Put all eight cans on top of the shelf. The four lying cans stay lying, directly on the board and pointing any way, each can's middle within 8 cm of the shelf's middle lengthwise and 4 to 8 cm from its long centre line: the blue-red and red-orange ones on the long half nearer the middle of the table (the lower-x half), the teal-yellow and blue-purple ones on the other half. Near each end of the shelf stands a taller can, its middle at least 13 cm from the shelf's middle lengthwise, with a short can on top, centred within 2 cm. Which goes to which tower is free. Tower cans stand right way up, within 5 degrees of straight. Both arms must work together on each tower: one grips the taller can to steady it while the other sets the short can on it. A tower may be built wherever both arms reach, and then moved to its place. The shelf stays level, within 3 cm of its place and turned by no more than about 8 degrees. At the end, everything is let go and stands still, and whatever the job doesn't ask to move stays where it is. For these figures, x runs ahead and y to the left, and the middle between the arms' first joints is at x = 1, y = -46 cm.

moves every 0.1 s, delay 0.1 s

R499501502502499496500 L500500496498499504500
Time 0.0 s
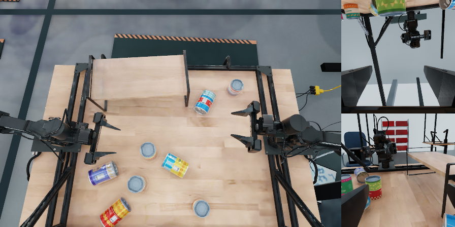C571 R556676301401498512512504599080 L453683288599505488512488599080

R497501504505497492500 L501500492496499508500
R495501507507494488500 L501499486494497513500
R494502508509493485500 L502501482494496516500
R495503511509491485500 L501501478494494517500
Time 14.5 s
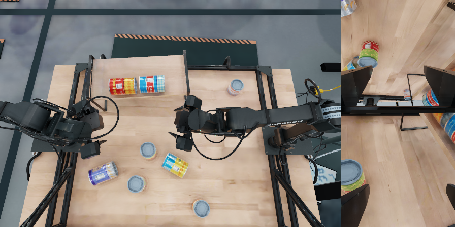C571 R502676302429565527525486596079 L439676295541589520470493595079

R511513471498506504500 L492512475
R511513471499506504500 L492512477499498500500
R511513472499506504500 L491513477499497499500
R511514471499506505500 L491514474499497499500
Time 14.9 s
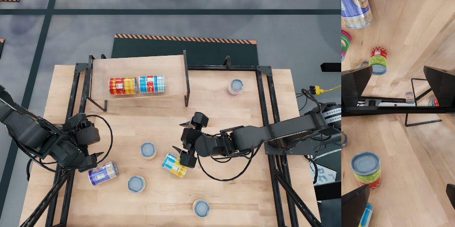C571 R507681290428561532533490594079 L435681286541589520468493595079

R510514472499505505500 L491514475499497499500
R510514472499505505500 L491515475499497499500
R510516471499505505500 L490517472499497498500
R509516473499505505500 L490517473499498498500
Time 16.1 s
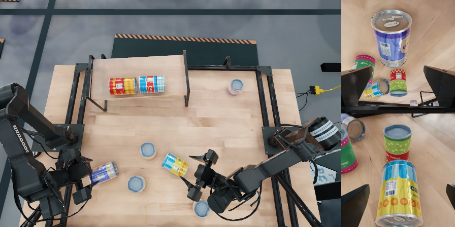C571 R514699265423549541547500588079 L428699262545587522461497592079

R499507497 L500508497
R499506499 L500507497
R499506499 L500506498
R499505498 L500505498
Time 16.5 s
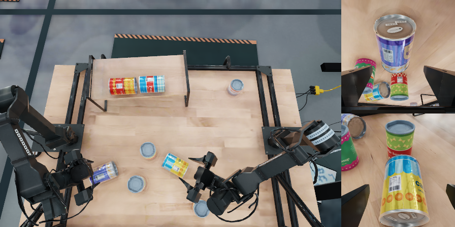C571 R514702264423548542548500588079 L428702260545587522460498592079

R500505499500500501500 L500505498
R499504499 L499505497499500499500
R500504499 L499504498
L500502500
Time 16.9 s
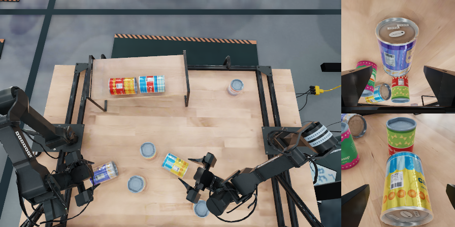C571 R514703263422547542548501588079 L428704259546586521460498592079

hold
hold
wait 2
R493512504 L503512501
R487523508500501500500 L507524502
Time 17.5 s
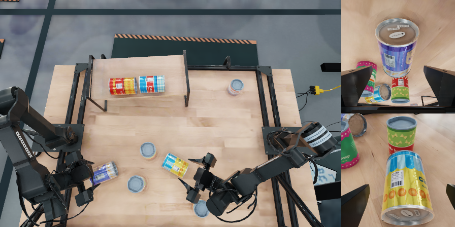C571 R513704263422547542548501588079 L428705260546586521460499592079

R485528510 L508531502
R485527509 L508531503
R489521506 L506523502
R492514503 L504515501
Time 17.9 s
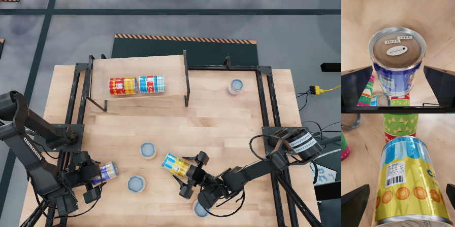C571 R508715266423547543549501587079 L431716261546586521460499592079

R496505501500500500461 L501507500500500500461
R498500500499500500461 L500502500500500500461
R499499500499500500473 L500500500500500500473
R499499500500500500474 L500500500501500500474
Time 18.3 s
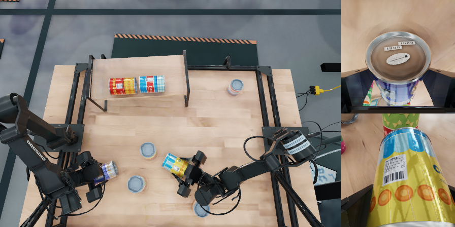C571 R507717267423547543549501587067 L431719261546586521460499592067

R499491501500500501474 L500492500500500500474
R500483500 L500484500500500500474
R500472500 L500473500
R500466500 L500466500
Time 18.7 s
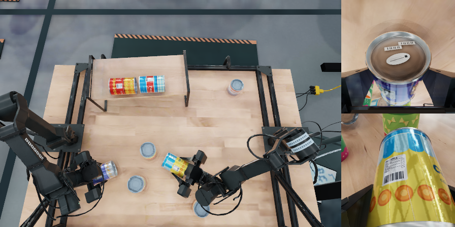C571 R507713267423547542549501587067 L431715261546586521460499592067

R500477500 L500478500
R499491500 L500493500
hold
hold
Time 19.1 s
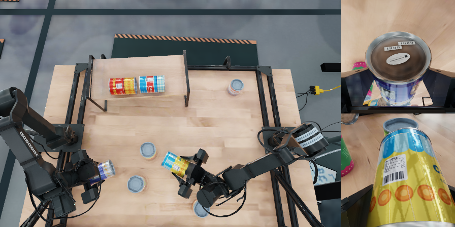C571 R507706267423547542549501587067 L431708261546586522460498592067

hold
L503491510500500502490
L507482520500501504490
L509477527499502505490
L507477528499503505490
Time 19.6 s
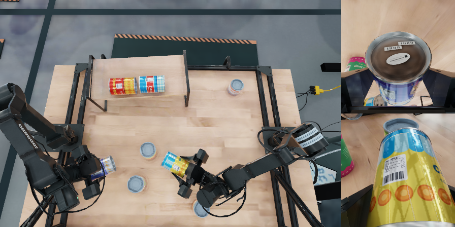C571 R506706267423547542549502587067 L433703266543588521461497592067

L506478525499503504490
R500495507499498496490 L506478526500502503490
R500489514498497493490 L506477527499502503490
R500487517498496492490 L505478527499502503490
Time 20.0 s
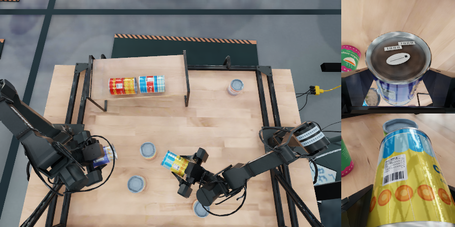C571 R506705269423550541548501588067 L435695277538591519464496593067

R502480526496494489490 L505474531500503504490
R503474535494492485490 L505469537500503504490
R505469541493491483490 L505466541499503503490
R507469541494490484490 L504467541500504503490
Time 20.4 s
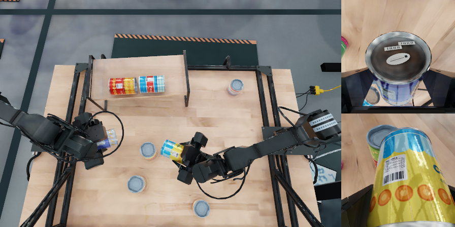C571 R507696280431565531540499592067 L438684290533593517467495594067

R508469541494489485490 L505468541500503503490
R509470542493489485490 L505469541500503502490
R511469542493489486490 L505470543500504501490
R513470542493489487490 L505472544500504500490
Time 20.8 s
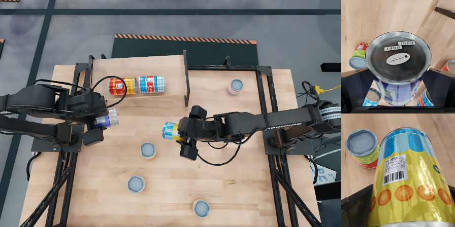C571 R509683297443581515526501596067 L440671307530594514471495596067

R511475537493490490490 L506478539500504499490
R510480531494492492490 L506483535500503498490
R509482527495492493490 L506486531500503498490
R510483528495492495490 L506488532501503497490
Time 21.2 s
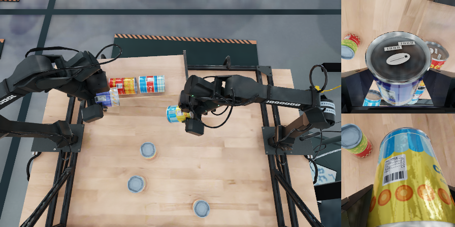C571 R513673312454589501515507599067 L442663323532594512475496597067

R511484530495493496490 L506489533501504497490
R511485530495493497490 L507491532500503496490
R511486530496493499490 L507494533500504496490
R510487531496493501490 L507497534500504496490
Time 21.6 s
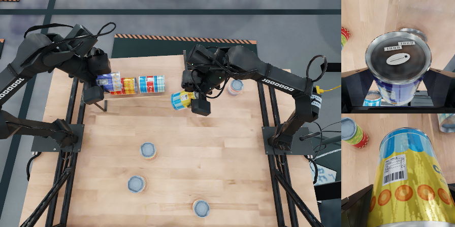C571 R518667324459591490505513599067 L444659336537593510479497598067

R509489530496494502490 L506499534500504497490
R508492533497495506490 L507502534500503497490
R506495535499495509490 L507506534500503497490
R504497535499496511490 L507507533500504497490
